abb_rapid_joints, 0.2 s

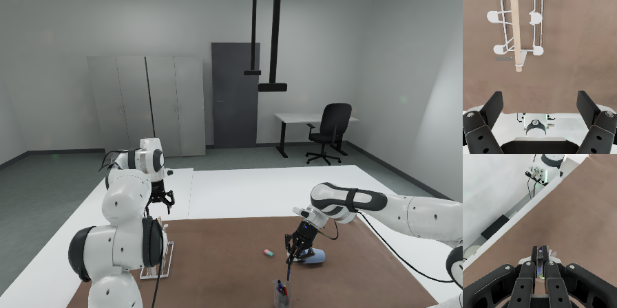R joints 18 -23 3 -137 44 103 -122, 295 -101 246, -38 56 -73, 77 63 8, 9. L joints -4 -2 3 -93 -2 84 0, 513 436 337, -15 -3 -99, 5 -100 3, 88. Camera -411 180 976, 93 -7 -36, -7 -100 0
T_ROB_R: MoveAbsJ [18.5,-23.1,3.1,-136.7,44.0,102.7,-121.7], vmax, fine, tool0;
T_ROB_R: g_MoveTo 9.2;
T_ROB_L: MoveAbsJ [-3.6,-2.3,2.5,-92.7,-2.4,84.1,-0.1], vmax, fine, tool0;
T_ROB_L: g_MoveTo 87.9;

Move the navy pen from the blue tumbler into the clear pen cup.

T_ROB_R: MoveAbsJ [19.2,-21.0,3.5,-140.9,45.4,107.7,-125.5], vmax, fine, tool0;
T_ROB_R: g_MoveTo 0.3;
T_ROB_L: g_MoveTo 88.0;
